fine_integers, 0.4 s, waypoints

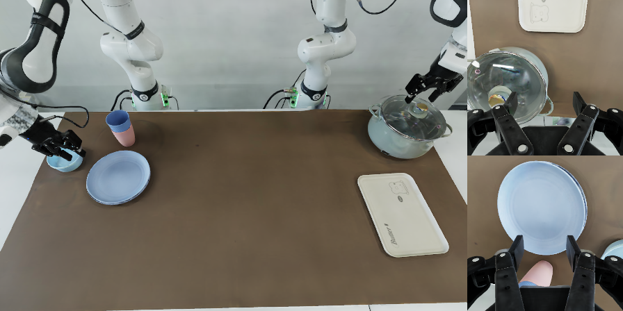R 525 -499 192, -4 35 -94, 2 -94 -35, 51. L 403 592 301, -4 -2 -100, 9 -100 2, 78. Camera 1043 -36 899, -58 4 -81, 3 100 2
52501,-49875,19212,-27808,-316,528,5131,40337,59151,30092,31181,1388,-625,7786

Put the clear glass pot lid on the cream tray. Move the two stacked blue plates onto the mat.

52196,-54094,14296,-26319,-739,316,4326,35675,64728,28685,31380,1171,-228,7420
